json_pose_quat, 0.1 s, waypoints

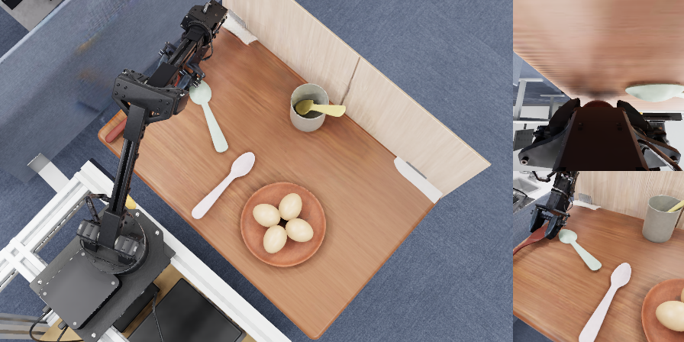R 285 158 21, -82 2 -58, -2 -100 -1, 38. Camera 51 -298 1210, 17 18 -97, 67 -74 -2
{"arm": {"position": [0.285, 0.158, 0.021], "rotation": [0.009, -0.887, 0.007, 0.461], "gripper": 0.038}}

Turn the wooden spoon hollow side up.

{"arm": {"position": [0.288, 0.156, 0.020], "rotation": [0.008, -0.891, 0.011, 0.453], "gripper": 0.000}}
